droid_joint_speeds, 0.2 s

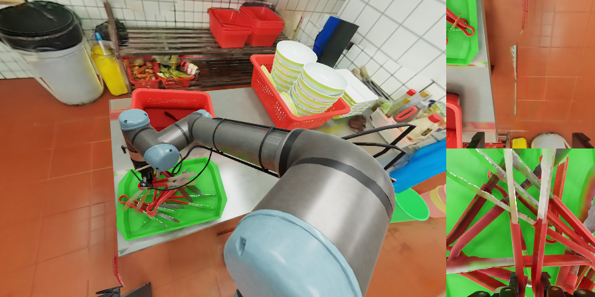R joints 116 -71 106 -114 -82 -51, 380 77 79, -22 5 -97, -95 23 23, 23. L joints 73 -126 111 -102 -82 -16, 373 362 435, 47 0 -88, -1 100 -1, 87. Camera 82 0 776, 47 -31 -83, -32 -93 17

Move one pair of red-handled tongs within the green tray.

[0.00, -0.04, -0.03, 0.06, 0.00, 0.00, 1.00, 0.00, 0.00, 0.00, 0.00, 0.00, 0.00, 0.00]
